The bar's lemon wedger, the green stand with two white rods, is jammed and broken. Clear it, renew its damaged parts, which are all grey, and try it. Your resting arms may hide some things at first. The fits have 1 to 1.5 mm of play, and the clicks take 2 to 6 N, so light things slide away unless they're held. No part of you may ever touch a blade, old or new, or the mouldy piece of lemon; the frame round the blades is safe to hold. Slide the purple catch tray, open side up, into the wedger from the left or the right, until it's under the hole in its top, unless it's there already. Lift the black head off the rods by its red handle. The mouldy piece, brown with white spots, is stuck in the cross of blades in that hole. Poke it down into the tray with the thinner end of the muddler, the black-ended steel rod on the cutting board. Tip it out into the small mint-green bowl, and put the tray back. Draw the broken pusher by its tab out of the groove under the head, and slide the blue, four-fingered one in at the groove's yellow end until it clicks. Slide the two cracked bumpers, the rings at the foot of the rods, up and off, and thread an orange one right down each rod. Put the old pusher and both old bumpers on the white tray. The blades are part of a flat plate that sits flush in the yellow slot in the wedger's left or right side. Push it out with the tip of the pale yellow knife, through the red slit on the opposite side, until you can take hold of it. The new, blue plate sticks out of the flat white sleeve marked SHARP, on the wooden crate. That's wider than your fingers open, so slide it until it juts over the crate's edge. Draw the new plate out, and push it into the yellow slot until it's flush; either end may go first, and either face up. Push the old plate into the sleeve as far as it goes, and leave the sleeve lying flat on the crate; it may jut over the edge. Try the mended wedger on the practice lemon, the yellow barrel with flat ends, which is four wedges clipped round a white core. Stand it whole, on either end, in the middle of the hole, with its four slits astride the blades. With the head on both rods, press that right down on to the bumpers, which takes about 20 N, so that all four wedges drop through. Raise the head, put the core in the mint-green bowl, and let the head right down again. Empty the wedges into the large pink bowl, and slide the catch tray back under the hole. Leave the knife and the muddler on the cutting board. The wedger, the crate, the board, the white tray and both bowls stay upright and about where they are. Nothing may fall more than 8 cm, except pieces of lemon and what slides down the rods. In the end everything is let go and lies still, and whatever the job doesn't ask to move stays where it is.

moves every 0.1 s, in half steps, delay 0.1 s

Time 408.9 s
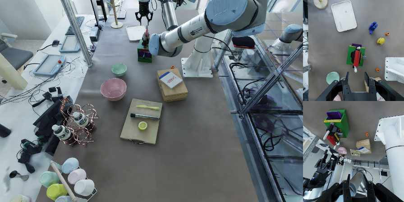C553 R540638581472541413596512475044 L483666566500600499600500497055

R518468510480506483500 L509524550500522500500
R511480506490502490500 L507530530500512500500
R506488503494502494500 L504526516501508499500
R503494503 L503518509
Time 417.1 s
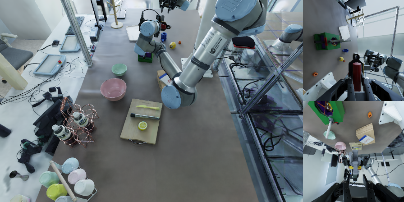C553 R522635552473534410596500471044 L513645525526542587512409540027

R478528438
R481524440
R485520448
R488516456
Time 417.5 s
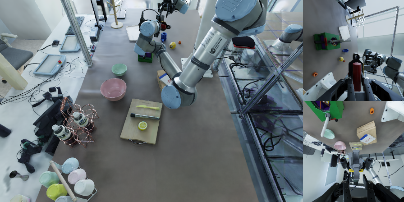C553 R519638545473534410596500471044 L513645525526542587512409540027

R492512469
R495508480
R497504489501498501460
R500502494501498501460
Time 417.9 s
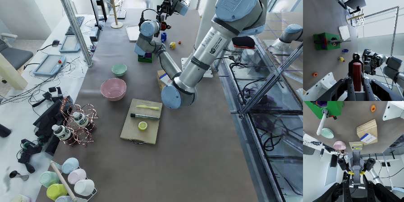C553 R517640541473534410596500471044 L513645525526542587512409540027

R500502497500498500460
hold
R501500501500500500462
R500498503500500500478
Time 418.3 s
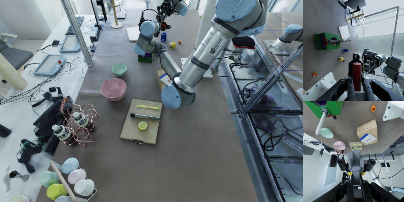C553 R518640540474535410596500472021 L513645525526542587512409540027

R500498503500500500479
R500498503500500500479
hold
R501490504
R501484507
R506466514
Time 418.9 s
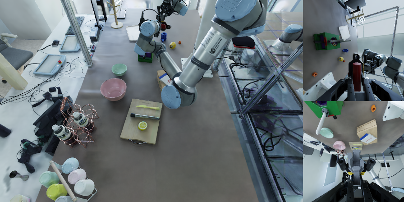C553 R518640540474535410596500472021 L513645525526542587512409540027

R507450521
R508436528
R510426533
R507428533501500501490
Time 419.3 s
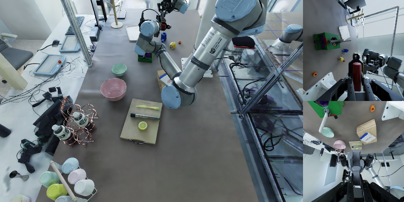C553 R518635543474535410596500472021 L513645525526542587512409540027

R504434533503502503490
R487454538510502510490
R470474544518504516490
R444492563534506529490
